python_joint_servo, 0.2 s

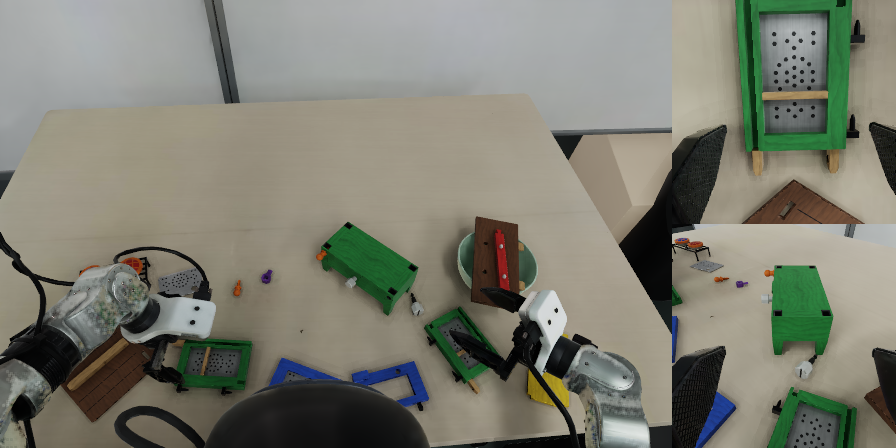R joints -7 -45 -19 -2 33 19 62, 301 -205 122, 65 73 -23, 75 -67 -1, 82. L joints -73 75 -77 14 -26 5 -70, 282 197 49, -4 -34 -94, -100 8 1, 81. Camera 19 2 671, 63 -3 -78, -2 -100 2
right.servo_j([-0.130, -0.783, -0.337, -0.032, 0.577, 0.328, 1.090])
right.gripper.move(0.082)
left.servo_j([-1.278, 1.306, -1.342, 0.249, -0.446, 0.094, -1.224])
left.gripper.move(0.081)

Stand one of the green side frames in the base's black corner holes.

left.servo_j([-1.253, 1.274, -1.348, 0.258, -0.437, 0.097, -1.188])
left.gripper.move(0.082)
